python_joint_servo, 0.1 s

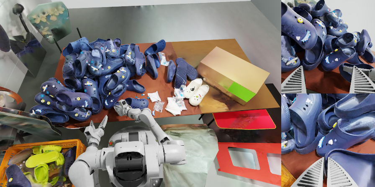R joints -60 -9 -31 -124 51 -73 -30, 501 139 118, 56 54 -62, 58 -80 -17, 7. L joints 142 -18 -9 -167 -18 30 -12, 354 254 206, 93 -1 -36, 12 -93 34, 119. Camera -146 -40 1298, 55 -4 -84, -7 -100 -1
right.servo_j([-1.049, -0.162, -0.545, -2.163, 0.882, -1.270, -0.523])
right.gripper.move(0.007)
left.servo_j([2.472, -0.320, -0.153, -2.909, -0.307, 0.530, -0.211])
left.gripper.move(0.119)

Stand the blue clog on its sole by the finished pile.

right.servo_j([-1.028, -0.161, -0.621, -2.125, 0.942, -1.211, -0.620])
right.gripper.move(0.000)
